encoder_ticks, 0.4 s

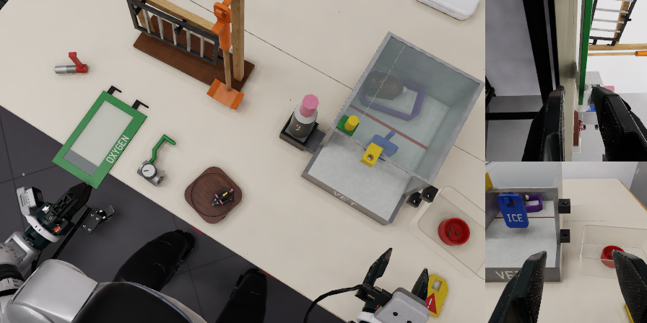R joints 22 -57 -19 -48 66 20 -27, 280 -242 152, 98 -1 -20, -1 -100 0, 55. L joints 25 21 46 31 -62 58 -76, 118 300 -1, 99 -17 0, 0 -1 100, 23. Camera 145 -36 849, 20 12 -97, 52 -85 0
2300,1399,1832,1504,2804,2280,1746,55,2332,2291,2566,2403,1337,2708,1189,23

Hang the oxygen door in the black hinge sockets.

2300,1399,1832,1504,2804,2280,1746,56,2291,2266,2588,2358,1303,2737,1283,24
